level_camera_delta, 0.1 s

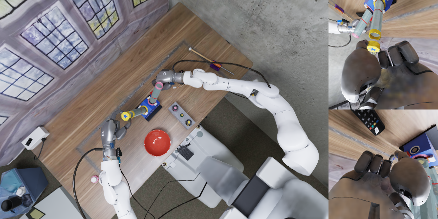R -38 1039 323, -28 94 -20, 73 7 -68, 6, tips -40 -154 231, -40 -166 230, -17 -140 135, 2 -140 134, 18 -144 125. L -187 840 110, 51 66 56, -75 3 66, 39, tips -62 141 229, -62 192 229, -28 144 137, -6 147 132, 11 152 128. Camera 1123, 0 98 17, 100 0 0

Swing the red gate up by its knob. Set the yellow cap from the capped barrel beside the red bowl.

R501501501500501500503t500500500i500499500 L500500499500500500461
